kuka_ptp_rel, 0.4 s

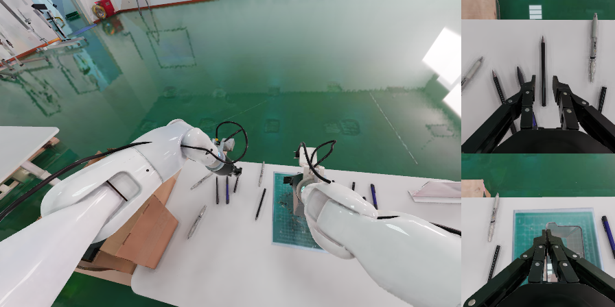R joints 86 -81 -79 82 -158 -76 159, 608 -59 126, 66 4 -75, 5 -100 0, 2. L joints -91 73 62 -43 126 62 -114, 615 194 70, 40 -6 -91, 2 -100 8, 26. Camera 215 21 707, 61 26 -75, 25 -96 -12

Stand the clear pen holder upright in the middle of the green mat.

R: PTP_REL {A1 -1.37, A2 0.22, A3 -0.06, A4 0.31, A5 -1.60, A6 0.21, A7 1.09}
R: GRIP(0.0)
L: PTP_REL {A1 0.00, A2 -0.01, A3 0.01, A4 0.05, A5 -0.01, A6 0.06, A7 -0.09}
L: GRIP(25.9)
